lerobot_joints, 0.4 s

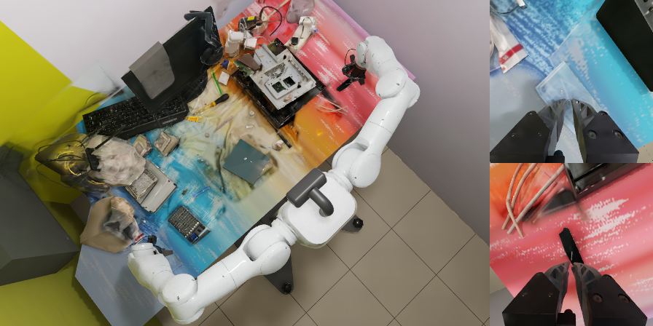R joints -139 21 82 -62 45 -11 51, 281 -641 59, 0 0 -100, 89 -45 0, 9. L joints 122 19 -71 -83 -60 23 -36, 262 562 17, 0 0 -100, -57 -82 0, 8. Camera 87 207 1494, 15 -13 -98, -66 -75 -1
{"right_j1.pos": -138.8, "right_j2.pos": 21.2, "right_j3.pos": 82.0, "right_j4.pos": -61.9, "right_j5.pos": 44.8, "right_j6.pos": -10.8, "right_j7.pos": 50.9, "right_grip.pos": 12, "left_j1.pos": 122.4, "left_j2.pos": 19.2, "left_j3.pos": -71.0, "left_j4.pos": -82.5, "left_j5.pos": -60.2, "left_j6.pos": 22.8, "left_j7.pos": -35.9, "left_grip.pos": 10}

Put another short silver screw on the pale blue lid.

{"right_j1.pos": -138.8, "right_j2.pos": 21.2, "right_j3.pos": 82.0, "right_j4.pos": -61.9, "right_j5.pos": 44.8, "right_j6.pos": -10.8, "right_j7.pos": 50.9, "right_grip.pos": 13, "left_j1.pos": 116.2, "left_j2.pos": 23.1, "left_j3.pos": -64.9, "left_j4.pos": -86.0, "left_j5.pos": -61.4, "left_j6.pos": 21.5, "left_j7.pos": -36.7, "left_grip.pos": 10}
